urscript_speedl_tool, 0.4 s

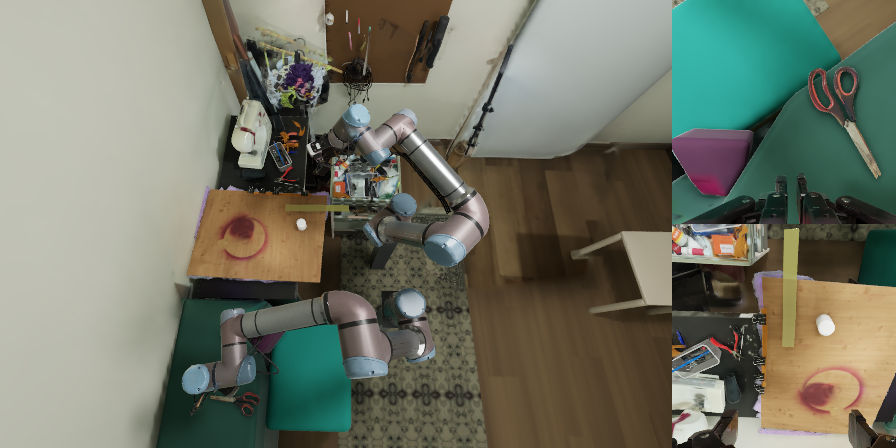R -80 1025 671, -49 87 1, -1 1 -100, 88. L -398 1298 -72, 1 100 0, -58 1 -81, 10. Camera 1450, 0 93 38, 100 0 0

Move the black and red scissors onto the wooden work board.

speedl(in_tool([0.000, 0.000, 0.000, 0.00, 0.00, 0.00]), a=5) # right
rq_move(0) # right
speedl(in_tool([0.018, 0.038, 0.042, 0.00, 0.00, -0.16]), a=5) # left
rq_move(189) # left
